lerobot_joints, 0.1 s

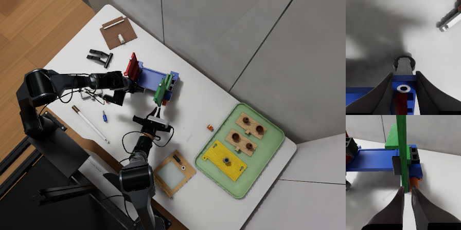R joints 49 123 -43 33 -57 -10, 361 -18 91, 86 35 -36, 38 -93 0, 11. L joints -28 118 -70 17 40 118, 371 154 60, 23 8 -97, -36 93 -1, 30. Camera 204 -239 1191, 16 14 -98, 64 -77 0
{"right_j1.pos": 49.4, "right_j2.pos": 123.2, "right_j3.pos": -42.6, "right_j4.pos": 33.0, "right_j5.pos": -57.1, "right_j6.pos": -10.1, "right_grip.pos": 11, "left_j1.pos": -28.2, "left_j2.pos": 117.6, "left_j3.pos": -70.3, "left_j4.pos": 16.8, "left_j5.pos": 39.6, "left_j6.pos": 118.4, "left_grip.pos": 30}

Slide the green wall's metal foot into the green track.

{"right_j1.pos": 42.5, "right_j2.pos": 120.8, "right_j3.pos": -40.5, "right_j4.pos": 14.8, "right_j5.pos": -52.8, "right_j6.pos": -6.3, "right_grip.pos": 0, "left_j1.pos": -28.2, "left_j2.pos": 117.6, "left_j3.pos": -70.3, "left_j4.pos": 16.7, "left_j5.pos": 39.6, "left_j6.pos": 118.4, "left_grip.pos": 0}
